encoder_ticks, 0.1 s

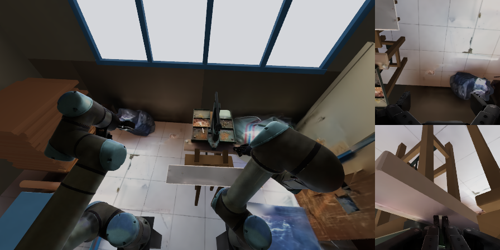R joints 43 -72 135 -152 -40 -92, 518 -337 674, 53 55 -65, -71 70 0, 7. L joints 72 -125 112 -104 -83 -15, 380 331 1048, 47 -1 -88, 2 100 -1, 87. Camera -73 4 1574, 68 2 -74, 2 -100 0
2539,1231,3589,323,1591,996,7,2865,620,3319,866,1106,1879,87

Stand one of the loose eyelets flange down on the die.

2520,1195,3591,377,1590,968,0,2865,620,3319,866,1106,1879,87
